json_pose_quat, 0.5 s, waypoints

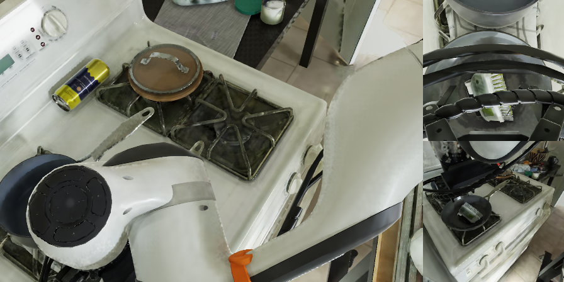R 615 313 142, 22 -15 -96, -29 -95 8, 82. Camera 380 452 785, 20 -51 -84, -93 -36 0
{"arm": {"position": [0.615, 0.313, 0.142], "rotation": [0.057, 0.981, -0.140, 0.121], "gripper": 0.082}}

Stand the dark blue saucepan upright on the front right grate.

{"arm": {"position": [0.683, 0.247, 0.166], "rotation": [0.002, 0.900, -0.434, 0.031], "gripper": 0.042}}
